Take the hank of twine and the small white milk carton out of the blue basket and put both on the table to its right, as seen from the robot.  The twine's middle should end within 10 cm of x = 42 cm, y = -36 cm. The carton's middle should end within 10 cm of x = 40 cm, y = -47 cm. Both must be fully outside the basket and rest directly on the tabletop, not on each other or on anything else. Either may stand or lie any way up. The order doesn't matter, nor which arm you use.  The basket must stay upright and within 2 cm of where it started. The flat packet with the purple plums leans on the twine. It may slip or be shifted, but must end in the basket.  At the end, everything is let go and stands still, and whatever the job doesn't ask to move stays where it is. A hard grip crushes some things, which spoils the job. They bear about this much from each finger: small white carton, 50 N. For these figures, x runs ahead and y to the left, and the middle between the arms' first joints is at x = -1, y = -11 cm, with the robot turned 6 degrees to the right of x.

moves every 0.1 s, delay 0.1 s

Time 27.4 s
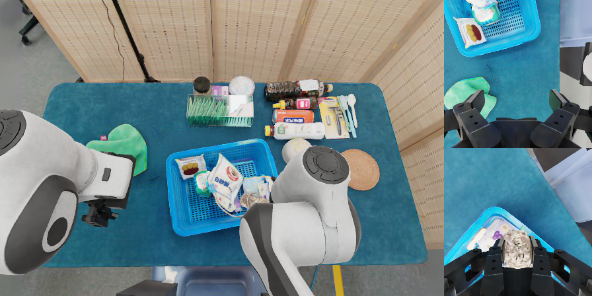C568 R537671272496600493438492422030e555550174 L443643277502600500493500400085e433558158

R499498490497499504490
R499498490497499504490
R499498490497499504490
R498498490498499504490
R498498491498499504490
R498498491498499504490
R498498491498499504490
R498498491498499503490
R498498491498499503490
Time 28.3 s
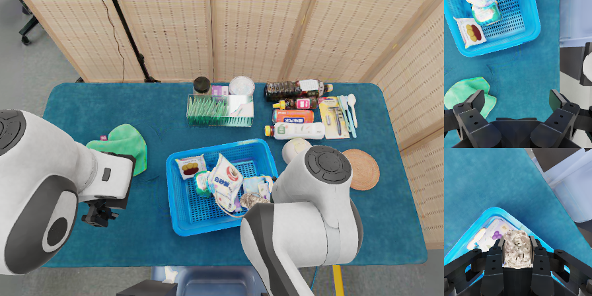C568 R537671271495600492438490422029e555550173 L443643277502600500493500400085e433558158

R499498492498499503490
R500497492498499503490
R500497493499499502490
R500497493
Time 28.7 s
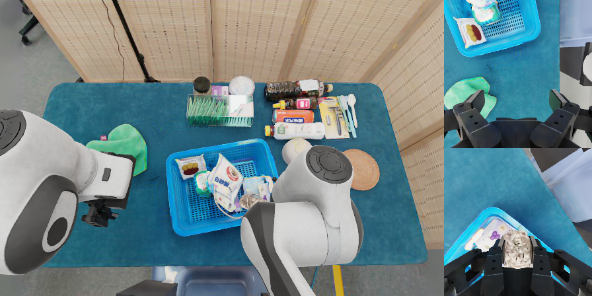C568 R537671270494599491438489422029e555550173 L443643277502600500493500400085e433558158

R500497494
R500497494
R499497494
R500497494
R499497494
R499497494
R499497494
R512497498500505501490
R525497503500512500490
R538497508500519499490
R547498511501523498490
R538498509501519498490
